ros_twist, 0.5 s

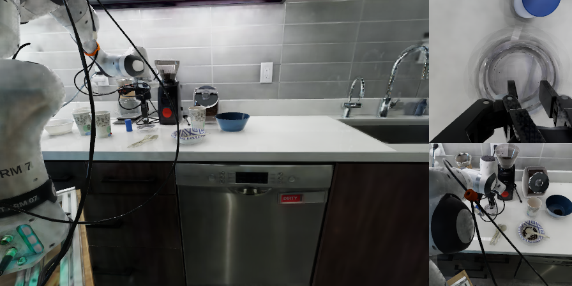R 510 -427 44, 1 0 -100, 94 -34 1, 31. Camera -554 -136 301, 78 -52 -34, -56 -83 -2

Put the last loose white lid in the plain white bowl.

twist: {linear: {x: -0.050, y: 0.023, z: -0.030}, angular: {x: 0.00, y: 0.00, z: 0.00}}
gripper: {position: 0.034}
